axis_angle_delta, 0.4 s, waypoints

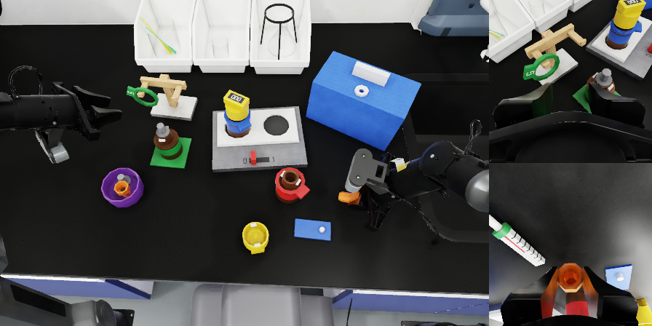R 271 -194 42, 14 38 -91, -94 34 0, 30. L 408 326 167, 54 -58 -61, -74 -68 0, 41. Camera -9 4 697, 48 6 -87, 4 -100 -4

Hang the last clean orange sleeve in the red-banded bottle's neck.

right position: 0.0 0.9 2.5; rotation: 0.30 0.43 -0.85 14.4; gripper: 0.0
left position: 0.0 0.0 0.0; rotation: 0.86 0.45 -0.25 0.1; gripper: 4.2
